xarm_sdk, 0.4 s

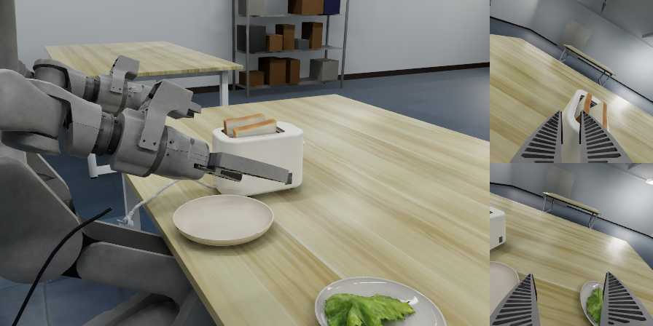R 356 -261 207, 92 0 -40, 14 -94 31, 119. L 407 199 207, 95 3 -30, 18 -86 48, 30. Camera 37 -877 483, 41 85 -34, 90 -43 0
right.set_servo_cartesian([356.0, -261.1, 207.2, 141.7, -59.6, 42.7])
right.set_gripper_position(841)
left.set_servo_cartesian([407.1, 198.8, 206.9, 122.4, -55.6, 64.2])
left.set_gripper_position(216)

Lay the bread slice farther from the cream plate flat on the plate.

right.set_gripper_position(840)
left.set_servo_cartesian([421.2, 181.0, 200.9, 142.6, -69.6, 40.7])
left.set_gripper_position(217)
